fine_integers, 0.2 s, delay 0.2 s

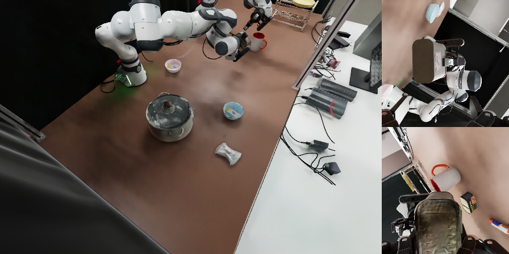R 536 -20 208, 0 94 -33, -54 -28 -79, 58. L 523 121 247, -3 -100 1, 50 0 87, 88. Camera 836 -1125 857, -29 46 -84, 85 53 0
53582,-1976,20844,-18523,5476,3884,5759,52335,12056,24655,15276,3844,-4315,8840

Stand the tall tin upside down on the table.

52878,307,25227,-15509,4194,3757,1694,52988,9480,25293,15106,3731,-4180,8840
